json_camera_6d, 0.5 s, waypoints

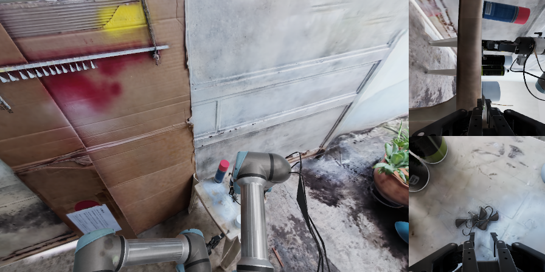R 196 413 1440, -8 74 66, -44 57 -69, 29. L 112 626 1260, 78 -37 50, 6 -75 -66, 8. Camera 1371, 0 -68 -73
{"right": {"position": [0.196, 0.413, 1.440], "rotation": [0.892, 0.351, -0.284, -0.444, 0.569, -0.692], "gripper": 0.029}, "left": {"position": [0.112, 0.626, 1.260], "rotation": [-0.620, -0.546, 0.564, 0.060, -0.749, -0.660], "gripper": 0.008}}

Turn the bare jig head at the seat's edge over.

{"right": {"position": [0.199, 0.434, 1.455], "rotation": [0.888, 0.357, -0.291, -0.453, 0.568, -0.687], "gripper": 0.026}, "left": {"position": [0.109, 0.630, 1.262], "rotation": [-0.619, -0.545, 0.565, 0.058, -0.750, -0.659], "gripper": 0.046}}
